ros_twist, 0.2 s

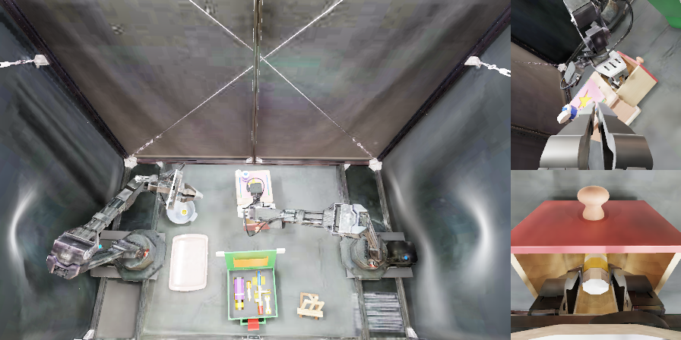R 181 -8 52, 38 4 -92, -8 100 1, 31. L 173 202 244, -4 -94 -34, -64 29 -71, 0. Camera -204 20 1248, 43 -2 -90, 0 -100 2

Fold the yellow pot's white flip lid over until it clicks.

right_twist: {linear: {x: 0.000, y: -0.001, z: 0.003}, angular: {x: 0.01, y: -0.02, z: 0.00}}
right_gripper: {position: 0.044}
left_twist: {linear: {x: 0.000, y: 0.000, z: 0.000}, angular: {x: 0.00, y: 0.00, z: 0.00}}
left_gripper: {position: 0.000}
